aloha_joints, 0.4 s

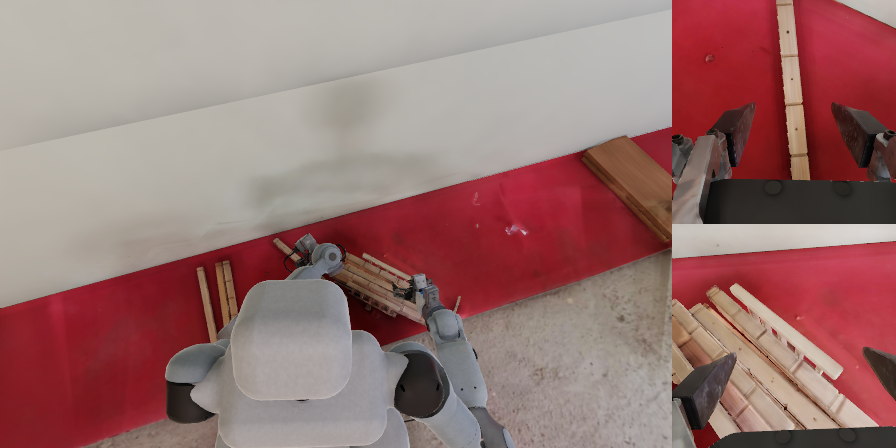R joints -96 54 38 105 27 -20 -14, 404 -336 185, 75 21 -62, 27 -96 0, 101. L joints 37 -91 15 -69 -76 3 -85, 521 43 127, 39 32 -87, 67 -74 3, 63. Camera -93 -44 1509, 48 -3 -88, -3 -100 2
[0.650, -1.595, 0.269, -1.212, -1.322, 0.049, -1.478, 0.62, -1.672, 0.943, 0.660, 1.840, 0.468, -0.351, -0.237, 1.00]

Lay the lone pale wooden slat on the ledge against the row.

[0.568, -1.596, 0.356, -1.124, -1.414, -0.025, -1.495, 0.59, -1.672, 0.943, 0.660, 1.840, 0.468, -0.351, -0.237, 1.00]
